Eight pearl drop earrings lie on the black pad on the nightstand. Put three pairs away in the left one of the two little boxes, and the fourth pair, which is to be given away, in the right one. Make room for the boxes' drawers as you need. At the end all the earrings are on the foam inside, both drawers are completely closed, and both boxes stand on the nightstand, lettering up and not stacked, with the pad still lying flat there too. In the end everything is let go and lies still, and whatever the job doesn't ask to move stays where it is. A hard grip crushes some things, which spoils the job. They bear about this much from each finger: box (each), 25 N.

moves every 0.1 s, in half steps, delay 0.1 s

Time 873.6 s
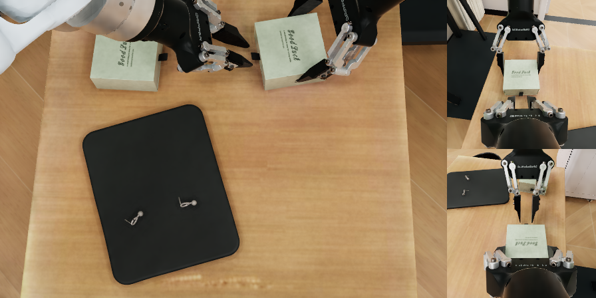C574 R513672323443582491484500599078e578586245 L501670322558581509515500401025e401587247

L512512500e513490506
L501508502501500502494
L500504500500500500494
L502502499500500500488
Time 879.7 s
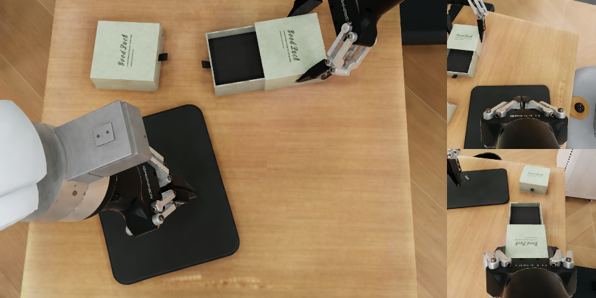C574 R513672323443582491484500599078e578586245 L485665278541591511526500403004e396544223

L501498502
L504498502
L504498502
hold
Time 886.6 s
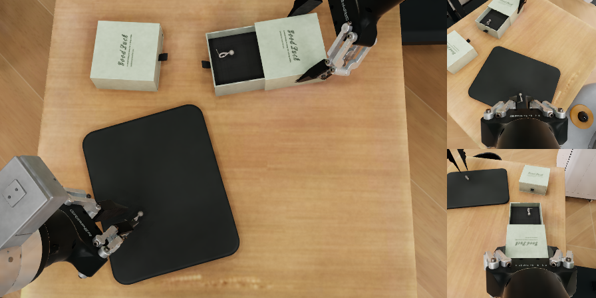C574 R513672323443582491484500599078e578586245 L467669272533590527563500423018e394535211

L507522507
L506514506
L505510504
L503506505
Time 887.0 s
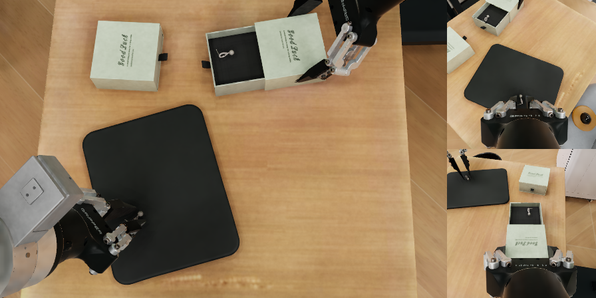C574 R513672323443582491484500599078e578586245 L468672273533590527563500423018e395537215

L502506503
L502504503501500502494
L502504503500500500494
L501502502500500500491
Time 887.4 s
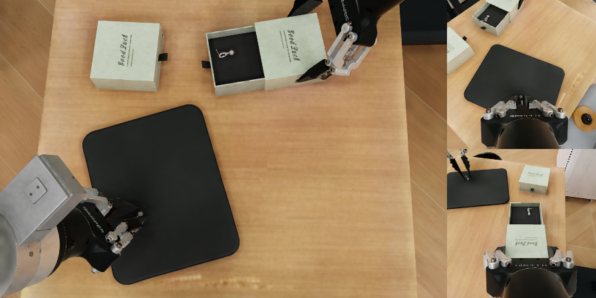C574 R513672323443582491484500599078e578586245 L468673274533591527563500423015e395537215

L502502499500502500492
L502490496500502500494
L502476499500500500495
L501458506
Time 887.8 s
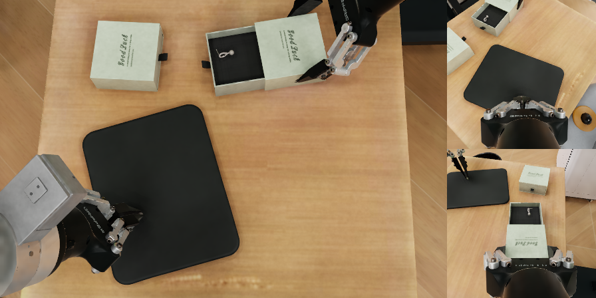C574 R513672323443582491484500599078e578586245 L469672273533591527563500422005e395537215

L505446511
L505462511
L502484511503500501504
L499498503
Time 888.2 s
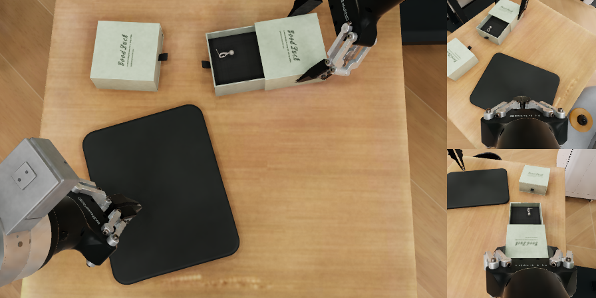C574 R513672323443582491484500599078e578586245 L469665274533590527563500422005e396534211

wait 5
L516490526500506500500
L532482548500510500500
L526484547503508501500
L529494543500508500500
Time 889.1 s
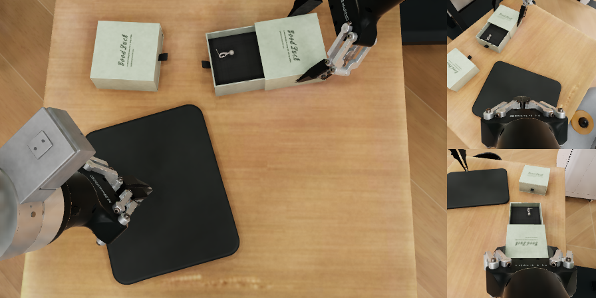C574 R513672323443582491484500599078e578586245 L474662281534590526560501420005e400534215

L537500550500510500500
L541498564502512499500
L525498541500508500500
L523500542500508500500e539502530
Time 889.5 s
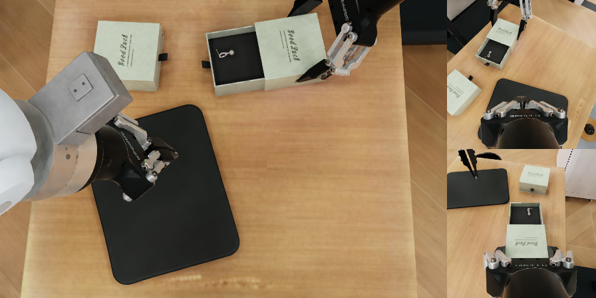C574 R513672323443582491484500599078e578586245 L480661289536590523554500416005e406535222

L535502549500512500500e549506538
L537502564501512502500
L526500543500506500500
L526500543502506499500
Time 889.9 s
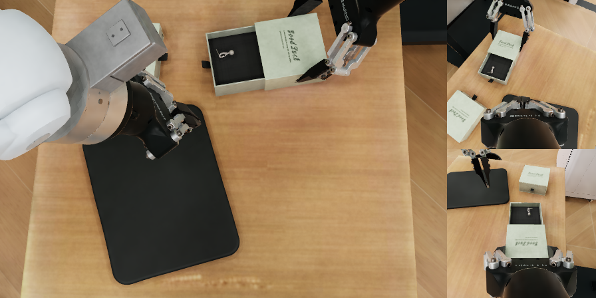C574 R513672323443582491484500599078e578586245 L487661299537591520548500412005e414536229

L535502549500510500500
L542502561501512502500
L524500544503508501500
L523502542502506499500
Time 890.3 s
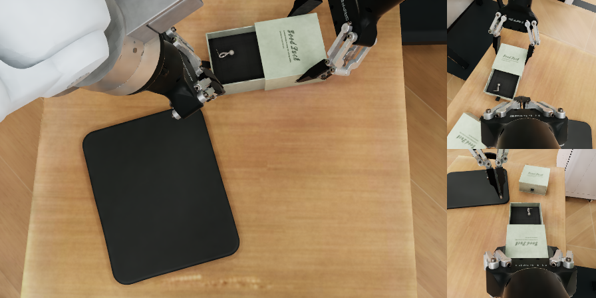C574 R513672323443582491484500599078e578586245 L493661308538591518542500409005e421540235

L532504548500510500500
L532506548500510500500
L525506541500506500500e513536529
L514510527e499532522
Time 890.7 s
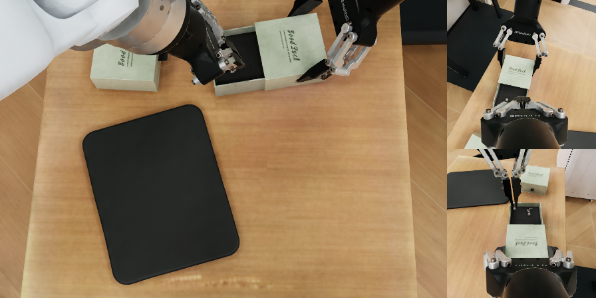C574 R513672323443582491484500599078e578586245 L499662317539591515536501407005e427545241

L512514516501502497500
L502520508
L498522501
L497522499
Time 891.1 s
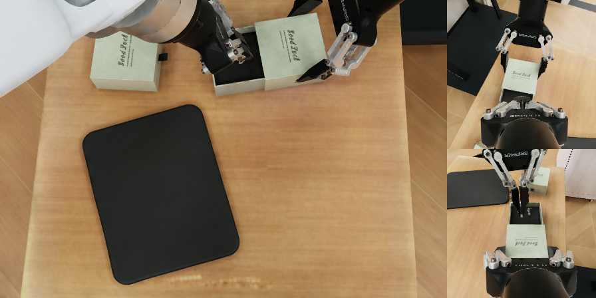C574 R513672323443582491484500599078e578586245 L501665319540590515535500406005e427549244

L497520499
L497518499
L497516499e488518507
L496510500498500501514e487516506
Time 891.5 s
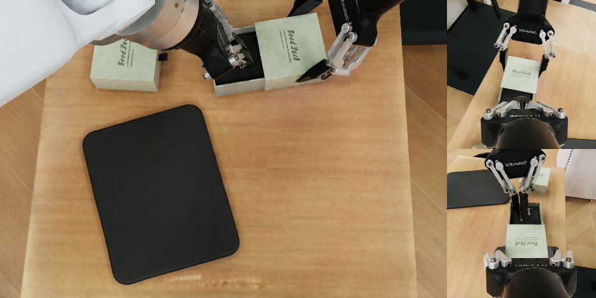C574 R513672323443582491484500599078e578586245 L501668319540590515535500406005e427551245

L499504498498500501510
L498500501500500500507
hold
L496476500501502497506
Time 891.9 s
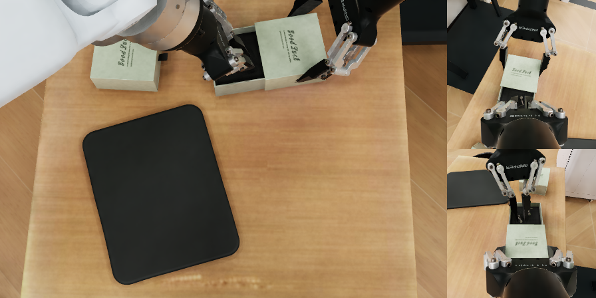C574 R513672323443582491484500599078e578586245 L501669319540591515535500406014e425552245

L493450500502504496506
L466460502505512490500
L446488500505518485500
L433510498502514487500e427528491
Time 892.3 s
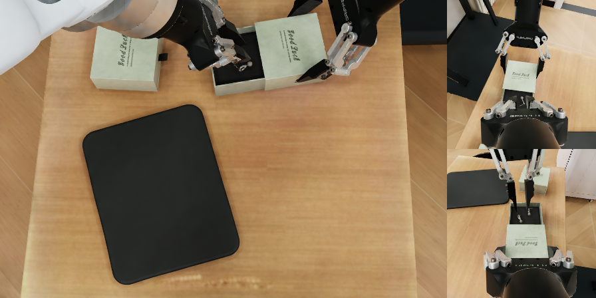C574 R513672323443582491484500599078e578586245 L498662319546588514528501404019e421550243

L461508498500506493500e452524494
L476504498500506493500
L479502496502510492500
L469506500500506493500
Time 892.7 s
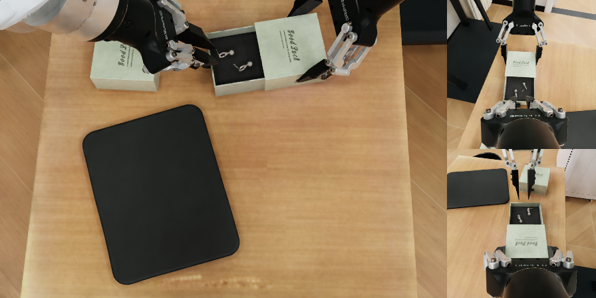C574 R513672323443582491484500599078e578586245 L489663319553584511520500402020e411555241

L471508499501504495500
L477506500501504495500
L480508498
L481508500499504498500
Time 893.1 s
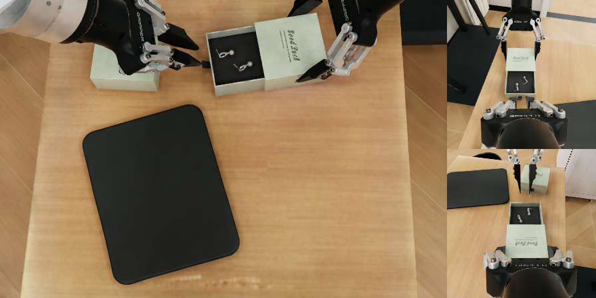C574 R513672323443582491484500599078e578586245 L485663319556582510518500402020e407557241

L482504497501506497500
L479506501500504496500
L486506499
L491506501
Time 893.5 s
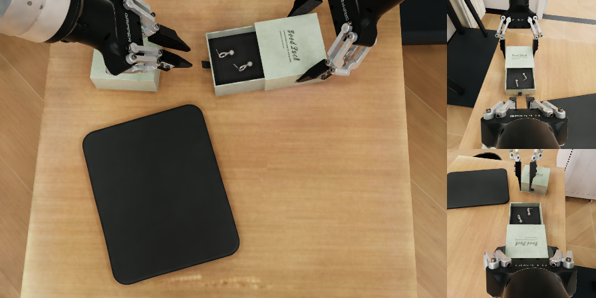C574 R513672323443582491484500599078e578586245 L483664319558581508514500401020e405558240

L496502498
L496502498
L497502499
hold
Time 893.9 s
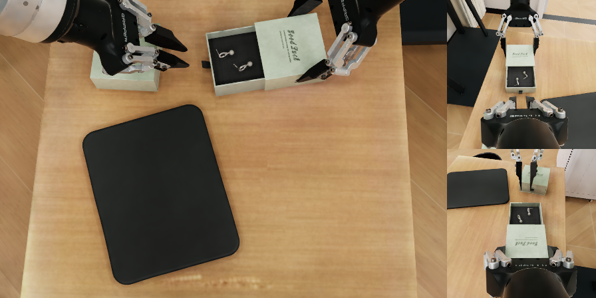C574 R513672323443582491484500599078e578586245 L482664319558581508514500401020e405559241

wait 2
L510516501
L522532501
L532538502
L537536503
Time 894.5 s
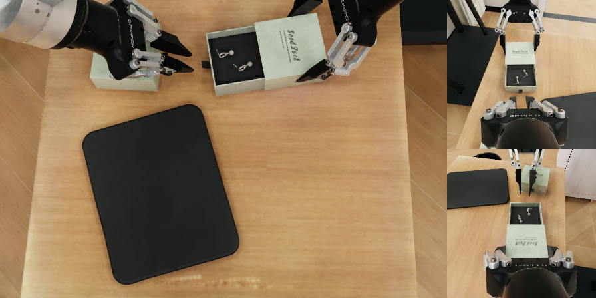C574 R513672323443582491484500599078e578586245 L485669319558581508514500401020e407561243

L545520508
L554506507
L556496511e520512514
L550496509e514514512
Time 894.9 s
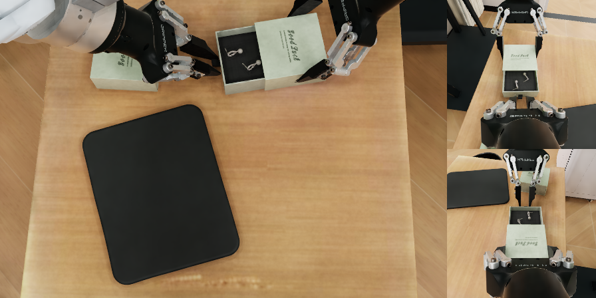C574 R513672323443582491484500599078e578586245 L492672320558581508514499401020e412563246

L536496506
L531498505
L528498504
L528498504
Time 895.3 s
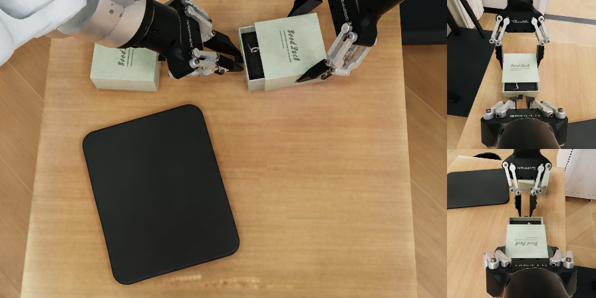C574 R513672323443582491484500599078e578586245 L499672321558581508514500401020e414565248

L521496504
L519496505
L519498505
L516498504
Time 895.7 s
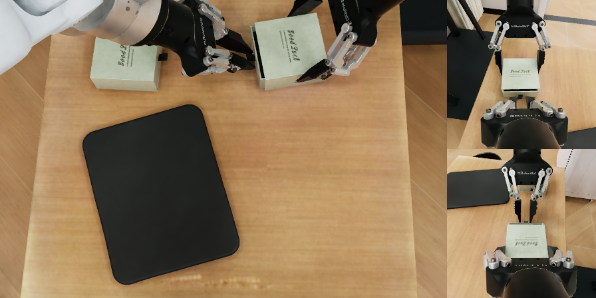C574 R513672323443582491484500599078e578586245 L503672321558581508514500401020e416565249

L504498500
L495498499
L496498500
L497496502
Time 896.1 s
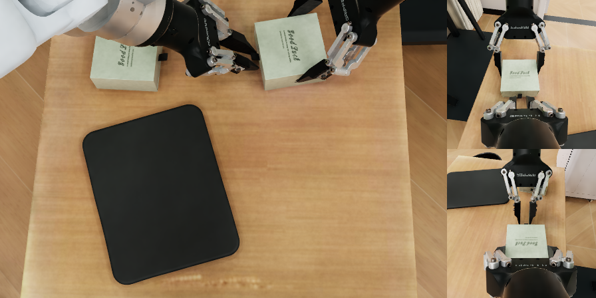C574 R513672323443582491484500599078e578586245 L503673321558581508514499401020e417566249

hold
hold
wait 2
R500500500500500500525 L487478498
R500500500500500500525 L475458497
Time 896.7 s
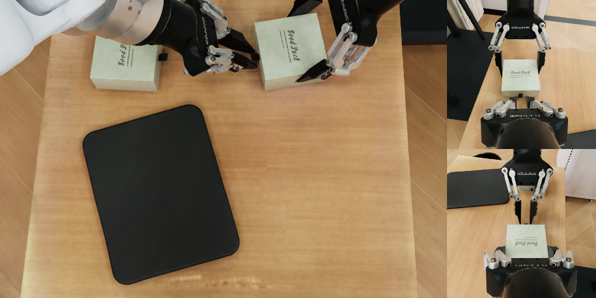C574 R513672323443582491484500599081e578586245 L502672321558581508514499401020e416565248

R500500500500500500519 L472438501
R500500500500500500505 L477432497
R500498500 L482436497
R513478502 L486430499e474478476
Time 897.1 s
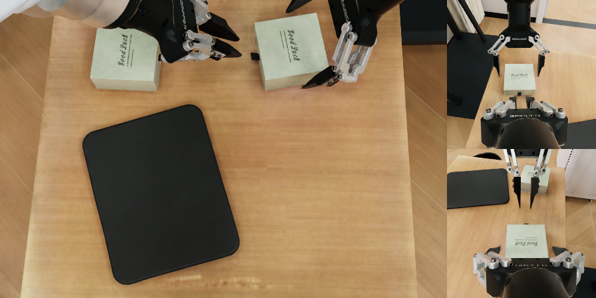C574 R513672323443582491484500599102e578586245 L497658320559581508514500401020e411559244

R525458503 L491422501e475480478
R530438510 L504444502
R522432510 L505478504
R517438508
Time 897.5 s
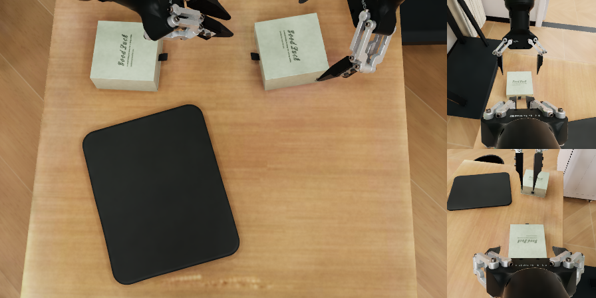C574 R517664323444582490484501599102e579583244 L496648320558581508514500401020e409556241

R513456506
R508464505
R504468502
R502470503
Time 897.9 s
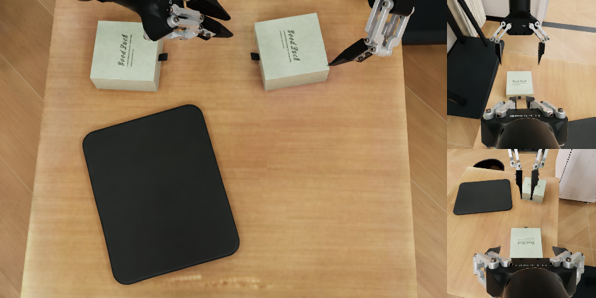C574 R519656323444582490484500599102e580579243 L496649320558581508514500401020e409556241

R502474503
R502478503
R502480503
R501482502
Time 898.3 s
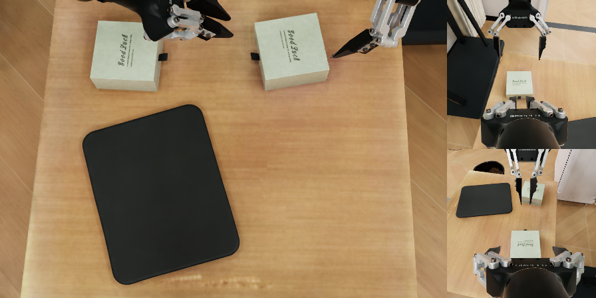C574 R519652324444582491484500599102e580577243 L496649320558581508514500401020e409556241

R501482502
R501482502
R501488502
R501494502e496490500
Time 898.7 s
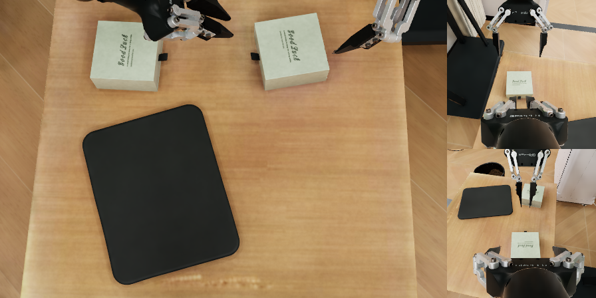C574 R520649324444582491484500599102e580576243 L496649320558581508514500401020e409556241

R501496502e496490500
R504500502
hold
hold
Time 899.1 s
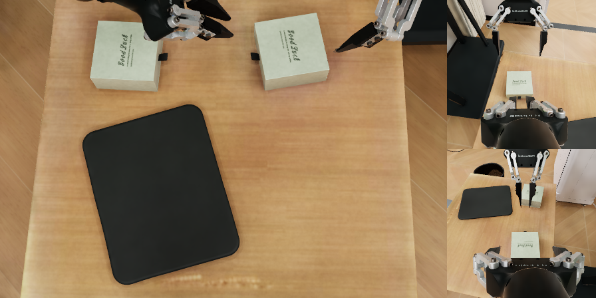C574 R520649324443582491484500599102e580575243 L496649320558581508514500401020e409556241

hold
hold
hold
hold
